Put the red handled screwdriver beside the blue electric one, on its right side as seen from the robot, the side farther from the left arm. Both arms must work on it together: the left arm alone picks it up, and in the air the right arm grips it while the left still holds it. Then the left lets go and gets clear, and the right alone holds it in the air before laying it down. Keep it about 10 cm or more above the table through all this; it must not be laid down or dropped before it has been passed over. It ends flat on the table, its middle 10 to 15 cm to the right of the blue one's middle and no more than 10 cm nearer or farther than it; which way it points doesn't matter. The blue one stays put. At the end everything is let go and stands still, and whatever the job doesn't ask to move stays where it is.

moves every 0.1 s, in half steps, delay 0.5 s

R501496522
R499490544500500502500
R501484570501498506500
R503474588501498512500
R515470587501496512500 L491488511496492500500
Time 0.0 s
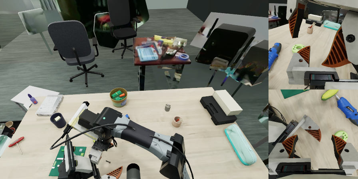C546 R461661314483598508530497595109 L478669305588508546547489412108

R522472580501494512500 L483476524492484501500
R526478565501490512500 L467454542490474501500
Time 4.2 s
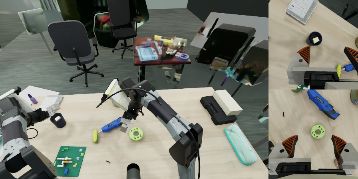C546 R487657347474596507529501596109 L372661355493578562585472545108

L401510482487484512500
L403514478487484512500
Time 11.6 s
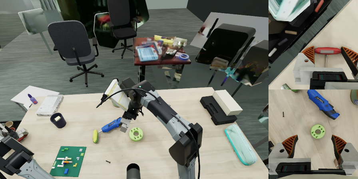C546 R487657347474596507529501596109 L310709336478595521567499574084

R478468485516502514500 L539372509510492513490
R476464487518504518500 L549362518512492513490
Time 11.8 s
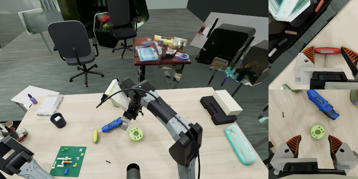C546 R486659348473596507529501596070 L310709336478595521568499574084

R484464486516502514500 L541382521510492513490
R482470486514504514500 L547392522510492513490
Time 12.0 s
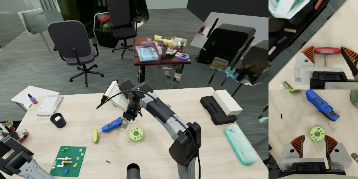C546 R484663349473596508530501595061 L314709334483597519567498574084

R477472491514504516500 L557402517509490509490
R472474489516504518500 L565402518509488509490
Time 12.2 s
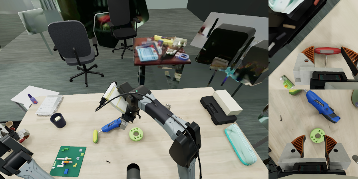C546 R482664349471595510530499595060 L317704333483597519566497575084

R472474487516504518500 L565396524510488513490
R474472487517504520500 L568396526512488515490
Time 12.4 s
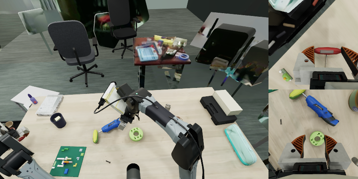C546 R480663348468594514530496595060 L320696335480596521566497575084

R474470489515504520500 L568400526510488515490
R475470491515504520500 L567408524510486513490
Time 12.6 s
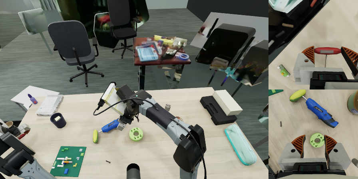C546 R478664349465592517531494595060 L325694335481596521565496576084

R473470491515504520500 L569416522510484513490
R472472489514502518500 L573424521509484511490
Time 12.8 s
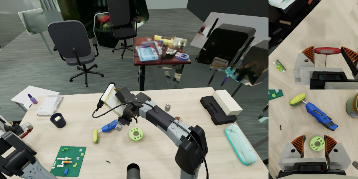C546 R476665349463591520532493595060 L330691337482596522564495577084

R472472489512502519500 L571424521510484513490
R473470491513504521500 L569426524510484513490
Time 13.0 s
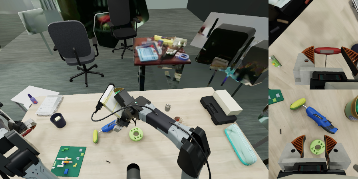C546 R473665348458587524533490594060 L337685340480595523563494577084

R475470493513504523500 L569428524510484513490
R475470493513504523500 L571432521512484513490
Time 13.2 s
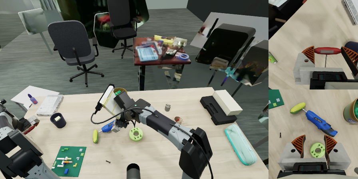C546 R471666349455585527534489593060 L342682342480595524562494578084

R475470493513502521500 L573436519512482513490
R473470493513502521500 L571438519512482513490
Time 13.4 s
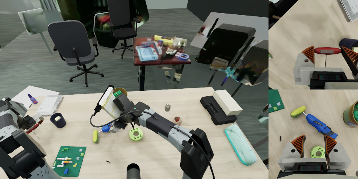C546 R467666349451582530535487593060 L350679345479595524561493579084

R473468493513502523500 L569438522512482513490
R473468493511502523500 L569442520512482513490
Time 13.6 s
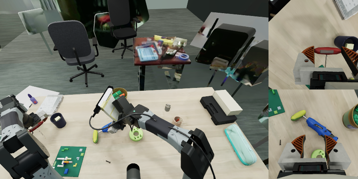C546 R465667349447578533536486592060 L357677347478594525560493580084

R475470493511502523500 L569444518512482513490
R473468493511502523500 L570448516511480511490
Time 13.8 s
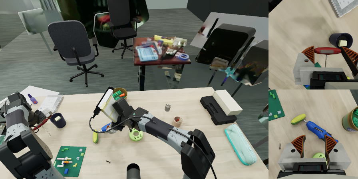C546 R463667350444576535537485592060 L362675349478594525559493581084

R473472493509502521500 L570448514511480511490
R473474495509502521500 L570452512511480511490
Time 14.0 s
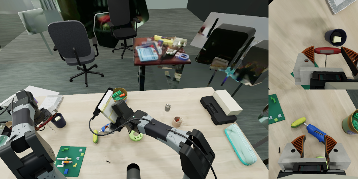C546 R459668350440571537538484591060 L370673353476594526557492582084

R471480495509502521500 L570452510511480511490
R473490495506500519500 L570454510511480511490
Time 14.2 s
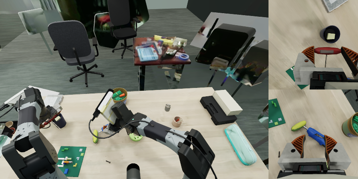C546 R457668350437566540539484590060 L377672356475593526556492582084

R471498495504500518500 L568454510513480510490
R481504494501500510500 L539452503513482510490
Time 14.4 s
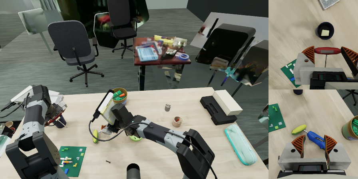C546 R455667350433562541540483590060 L383671359474593527555491583084

R481512494499500508500 L532452502513482510490
R481506494501500510500 L531452502513484510490
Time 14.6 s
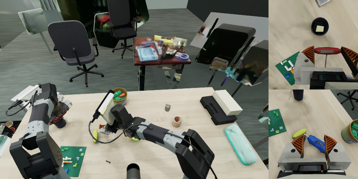C546 R452665351429555544542483589060 L390670361473592527553491584084

R479504495501500512500 L533450506513484510490
R487506492499500506500 L523450505513488510490
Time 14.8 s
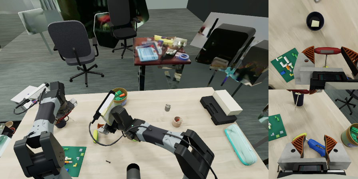C546 R451664351427551545542482589060 L396670362473592527552491585084

R487506492499500504500 L513450508515488510490
R487502494499498506500 L509448511515488510490
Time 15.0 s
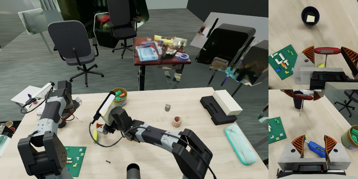C546 R449665352425548546543483589060 L401670364472592527550491586084

R485500494501498508500 L511450511515488510490
R489504493 L511450511513490510490
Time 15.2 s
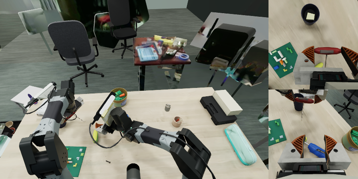C546 R447665352423545546544483588060 L405670364471592526549491587084

R489504493 L507454509513490508490
R489502493499500504500 L505456511513492508490
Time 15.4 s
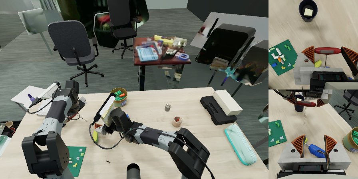C546 R447666352423544546544484588060 L407670364470592526548491587084

R487498494499500506500 L505460511511492509490
R487498494501498506500 L507462511511492509490
